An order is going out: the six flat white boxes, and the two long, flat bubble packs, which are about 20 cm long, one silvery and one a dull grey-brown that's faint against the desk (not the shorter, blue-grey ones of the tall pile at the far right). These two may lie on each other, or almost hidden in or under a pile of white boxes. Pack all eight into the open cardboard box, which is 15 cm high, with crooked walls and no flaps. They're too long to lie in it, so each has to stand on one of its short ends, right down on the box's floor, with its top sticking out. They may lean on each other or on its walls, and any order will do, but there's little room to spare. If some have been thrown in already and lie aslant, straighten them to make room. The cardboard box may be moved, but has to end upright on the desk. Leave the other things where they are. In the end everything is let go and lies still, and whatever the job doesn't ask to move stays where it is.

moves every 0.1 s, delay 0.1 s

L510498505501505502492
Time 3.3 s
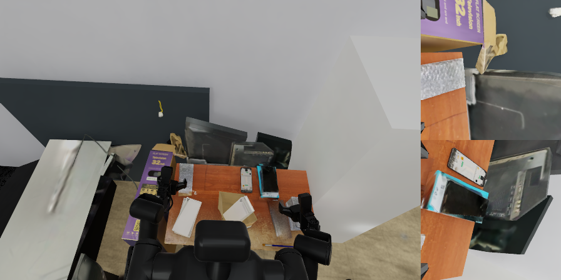C556 R597780359487556582598494519107e584775242 L457787392515560579598499482107e432781282

L520497509502510504492
L539496515503519507494
L554497517504526510500
L563494515505530511500
L566492511505532510500e471466556
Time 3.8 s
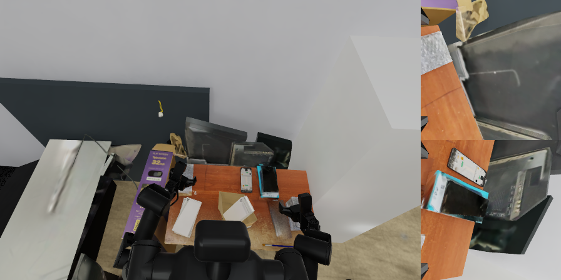C556 R597780359487556582598494519107e584775242 L479786399537559572584512447099e423774295

L566487500504532507500e479466552
L563485489503532506500
L560486474500528502500
L554488465498522500500
L550495454495516499500
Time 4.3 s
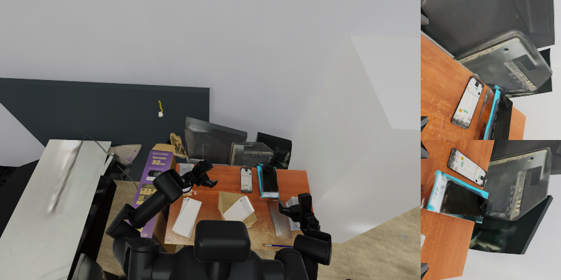C556 R597780359487556582598494519107e584775242 L512780391565561546545517413099e419764314

L546499447493512499500
L541503442491506501500
L537503441490502503500
L535505443490501505500
L532506450490499508500
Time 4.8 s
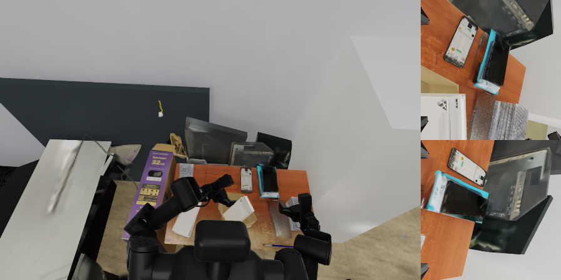C556 R597780359487556582598494519107e584775242 L533782362566569528536503407099e434767318

L523506467493498509500e525484526
L518506472494498509500e525486522
L512503482496499506500e518491514
L506501493498500503500e510495507
hold
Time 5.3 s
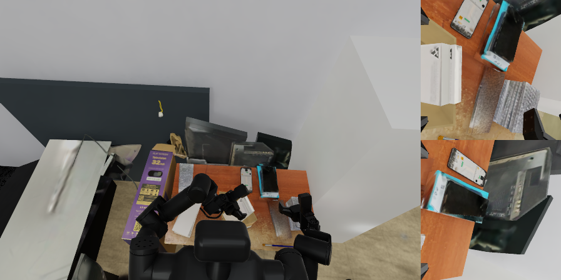C556 R597780359487556582598494519107e584775242 L540784352559577524538499407099e443765324

hold
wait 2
L507510501
L513521501502500500500
L514523499
L511522499e491491509
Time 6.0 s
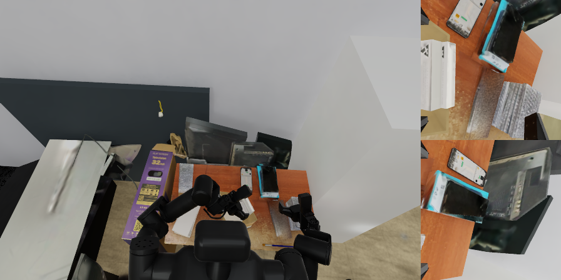C556 R597780359487556582598494519107e584775242 L545790353559577525538501408099e444765324

L508518503e490487513
L505516505
L503509502500500501460
L500503500500500500460
L501500500500500500460e498497503
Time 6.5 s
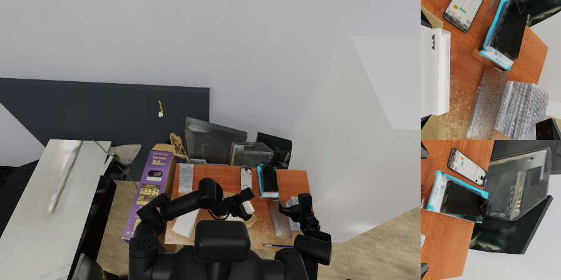C556 R597780359487556582598494519107e584775242 L548796354559577525538501408084e442762327

L500500500500500500460
L499500501500500500460
L499500501500500500460
hold
hold
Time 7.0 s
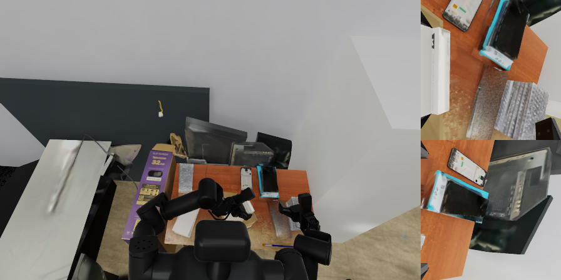C556 R597780359487556582598494519107e584775242 L548796354559577525538501407084e440762327

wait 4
L502495500502500496490
L504490500503500492490
L504490497503500491490
L505492495503500491490
L505494493503501491490
L504496492503501491490
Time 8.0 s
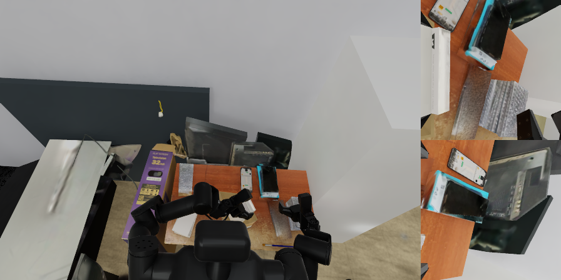C556 R597780359487556582598494519107e584775242 L550791354570565530538501408084e434763324

L504497493503500491490
L504497492503500491490
L503498493503501491490
L503499494503501491490
L501500496502500493490
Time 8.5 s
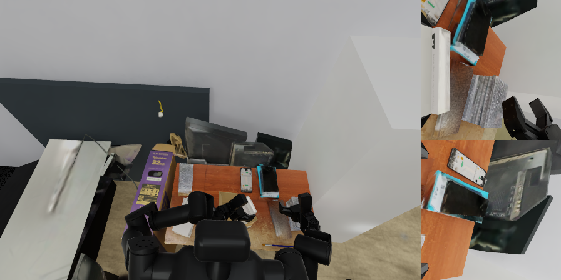C556 R597780359487556582598494519107e584775242 L552789352580550534538502408084e428765319

L501501496501500494490
L501500498501500497490
L500502498
hold
hold
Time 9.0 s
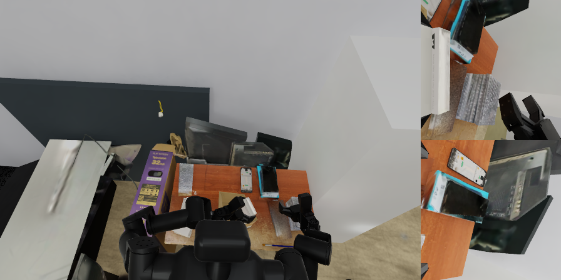C556 R597780359487556582598494519107e584775242 L552789351582546534538501407084e425766316

hold
L501499500500500500514
L500499500500500500513
L500499500500500500511
hold
hold
